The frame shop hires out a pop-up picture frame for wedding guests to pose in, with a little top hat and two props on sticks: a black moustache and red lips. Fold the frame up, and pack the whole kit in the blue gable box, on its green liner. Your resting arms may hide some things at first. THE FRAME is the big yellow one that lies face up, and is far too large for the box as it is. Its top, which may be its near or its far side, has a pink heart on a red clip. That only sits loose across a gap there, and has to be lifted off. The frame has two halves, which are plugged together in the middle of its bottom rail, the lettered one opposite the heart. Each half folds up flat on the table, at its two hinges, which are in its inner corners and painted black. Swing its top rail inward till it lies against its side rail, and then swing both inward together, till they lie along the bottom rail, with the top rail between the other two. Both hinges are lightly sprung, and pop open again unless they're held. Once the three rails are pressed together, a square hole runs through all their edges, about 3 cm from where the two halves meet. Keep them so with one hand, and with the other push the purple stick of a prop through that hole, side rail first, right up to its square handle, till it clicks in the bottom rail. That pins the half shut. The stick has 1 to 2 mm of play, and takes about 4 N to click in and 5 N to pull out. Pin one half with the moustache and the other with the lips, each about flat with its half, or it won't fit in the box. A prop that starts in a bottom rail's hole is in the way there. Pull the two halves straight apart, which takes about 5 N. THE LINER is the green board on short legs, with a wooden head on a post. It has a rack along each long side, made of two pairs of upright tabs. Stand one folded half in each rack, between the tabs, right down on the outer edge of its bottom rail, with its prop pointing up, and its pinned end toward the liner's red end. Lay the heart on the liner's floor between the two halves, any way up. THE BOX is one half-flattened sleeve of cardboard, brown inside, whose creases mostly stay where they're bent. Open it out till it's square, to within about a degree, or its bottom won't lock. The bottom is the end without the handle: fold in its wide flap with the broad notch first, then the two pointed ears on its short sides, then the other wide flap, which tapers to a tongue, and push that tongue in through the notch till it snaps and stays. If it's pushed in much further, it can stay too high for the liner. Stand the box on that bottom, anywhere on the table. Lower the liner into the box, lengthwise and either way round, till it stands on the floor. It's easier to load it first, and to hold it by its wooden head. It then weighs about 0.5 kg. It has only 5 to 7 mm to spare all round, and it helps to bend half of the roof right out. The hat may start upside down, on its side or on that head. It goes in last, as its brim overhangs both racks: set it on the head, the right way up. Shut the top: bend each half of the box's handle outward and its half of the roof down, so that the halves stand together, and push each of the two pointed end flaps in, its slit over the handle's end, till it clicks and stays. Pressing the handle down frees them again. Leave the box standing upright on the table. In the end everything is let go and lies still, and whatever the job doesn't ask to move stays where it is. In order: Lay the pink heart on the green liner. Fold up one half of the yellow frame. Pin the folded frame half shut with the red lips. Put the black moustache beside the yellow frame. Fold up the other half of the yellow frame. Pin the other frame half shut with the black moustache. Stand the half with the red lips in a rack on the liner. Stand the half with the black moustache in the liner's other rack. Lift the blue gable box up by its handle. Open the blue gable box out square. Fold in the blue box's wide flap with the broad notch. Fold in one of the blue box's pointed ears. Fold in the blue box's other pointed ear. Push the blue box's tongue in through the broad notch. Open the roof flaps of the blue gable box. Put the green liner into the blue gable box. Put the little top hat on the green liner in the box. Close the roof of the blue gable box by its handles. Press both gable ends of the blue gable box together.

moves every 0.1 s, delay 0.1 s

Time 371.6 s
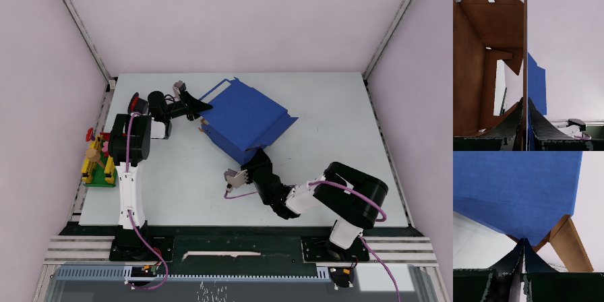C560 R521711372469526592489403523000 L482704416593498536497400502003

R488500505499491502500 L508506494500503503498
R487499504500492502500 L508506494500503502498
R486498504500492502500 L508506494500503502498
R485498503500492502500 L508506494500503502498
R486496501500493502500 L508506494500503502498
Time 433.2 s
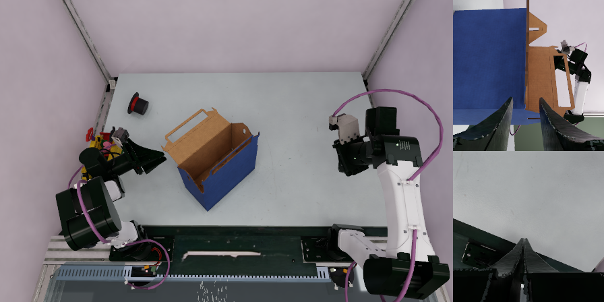C560 R578686342479588542590501543000 L445690358583501555503400497029

L497499497501497500500
L499499498
L499502499
L499503498
L499504498
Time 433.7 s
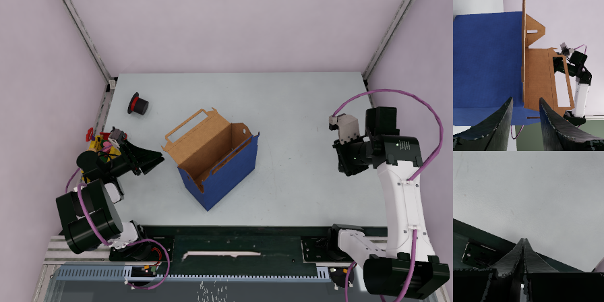C560 R578686342479588542590501543000 L444689358582500557505400494029

L499504498497498499500
L500505498497498499500
L500505498498499499500
L500504499
L499504499
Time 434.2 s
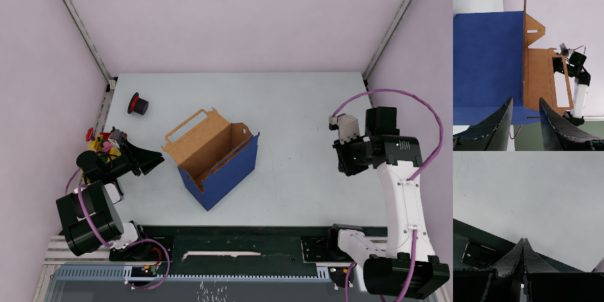C560 R578686342479588542590501543000 L444689357582501557504400496029

L499504499
L500504499
L500504499
L493503505498499500500
L487503510498499501500
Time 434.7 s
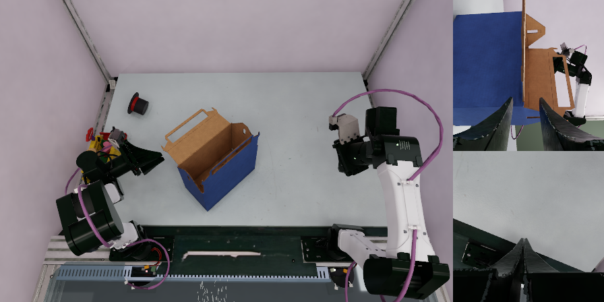C560 R578686342479588542591501543000 L444689357582501557504400495029

L484501511498499503540
L485500510499499505540
L489502504498499506529
L493503498498500506500
L494505496496500506500
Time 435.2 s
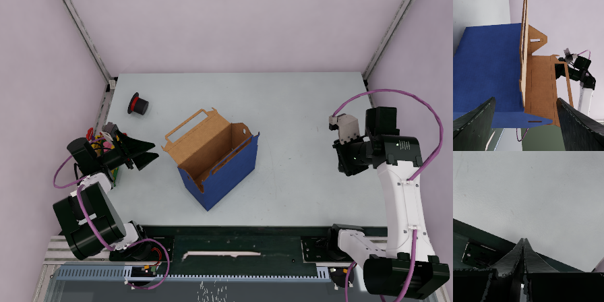C560 R578686342479588542591501543000 L438687363581505558511401493068

L494506495496500506500
L491507495495499508500
L490508494495499509500
L484506494495499514500
L479503495496500518500
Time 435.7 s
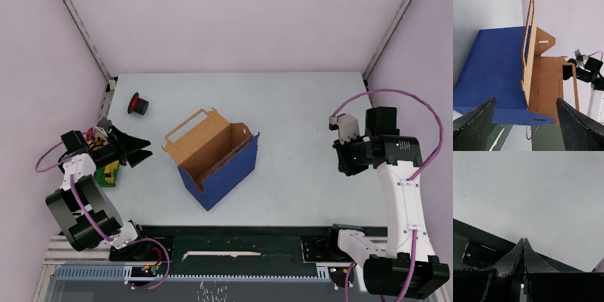C560 R578686342479588542591501543000 L434686364579515559523403494068

L474502496496501522500
L472504494495501524500
L471506493494502525500
L470508494494502525500
L467509496494502526500
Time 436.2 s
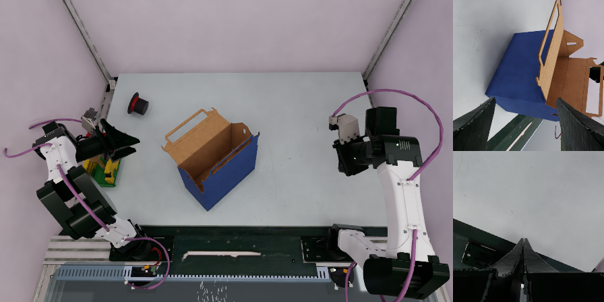C560 R578686342479588542591501543000 L422684365571538560551414493068

L466510497494501526500
L465510498495501526500
L463510499495500526500
L462510499495500526500
L461510500495500526500
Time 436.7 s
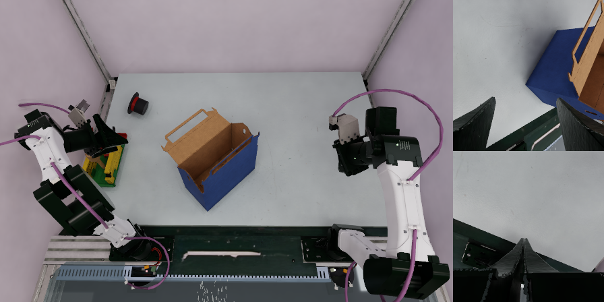C560 R578686342479588542591501543000 L410685366555560558576435495068

L460510500495500527500
L459510501496500527500
L458512502496500527500
L456512504497500528500
L457512506498500527500
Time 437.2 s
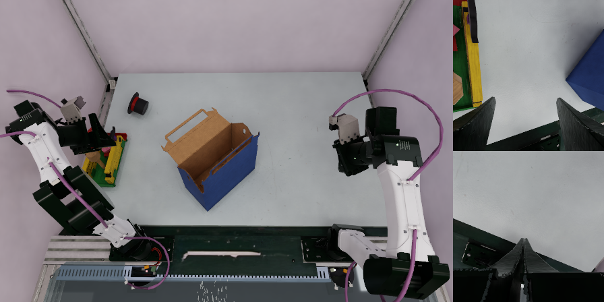C560 R578686342479588542591501543000 L397687366533577555593463496068

L460511506499500526500
L465510507499500523500
L474507506500500517500
L480507505500500514500
L483507504500500512500
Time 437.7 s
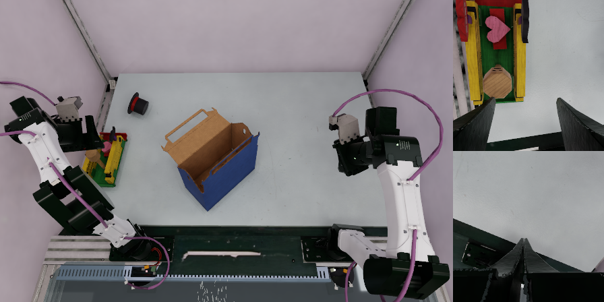C560 R578686342479588542591501543000 L388689367516582555598482497068

L485508503499501511500
L487508502499501510500
L488507502500501510500
L489508502500501510500
L491507502500501508500
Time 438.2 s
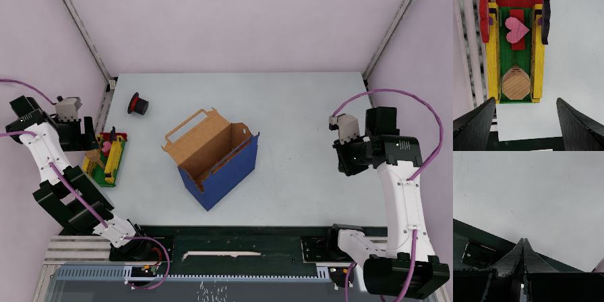C560 R578686342479588542591501543000 L383692368509584554600492497068

L493503503500501507500
L494501503501500507500
L496501502501500505500
L497501502501500504500
L498500501501500503500
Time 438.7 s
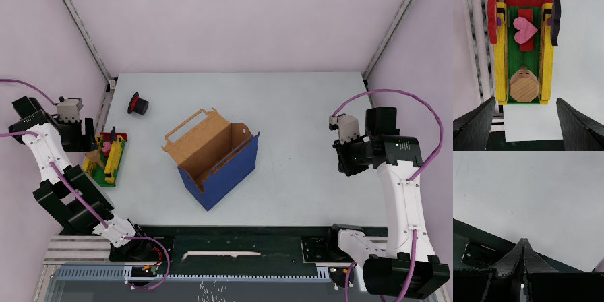C560 R578686342479588542591501543000 L382693368505584554600496497068

L499500501501501503500
L499500501500501503500
L499509501500501503500
L499516501500501503500
L498522501
L498520502501500503500
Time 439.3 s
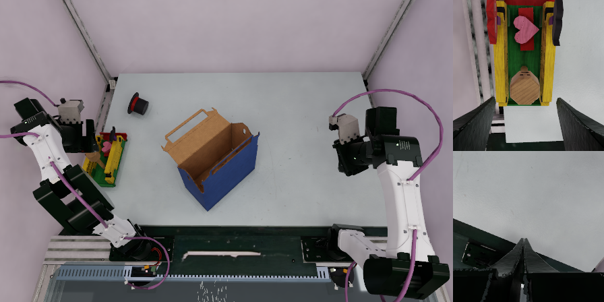C560 R578686342479588542591501543000 L382697367506585553600495496068

L497512504502500504500
L496509505502500504500
L496507504502500504500
L497508503502501503500
L498510502
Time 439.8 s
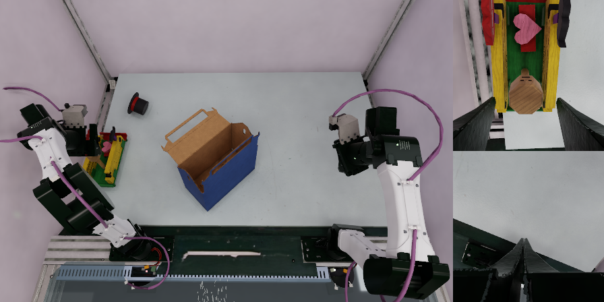C560 R578686342479588542591501543000 L381701368505584553600497496068

L499508502
L500508503
L500508503
L500506503
L500504502
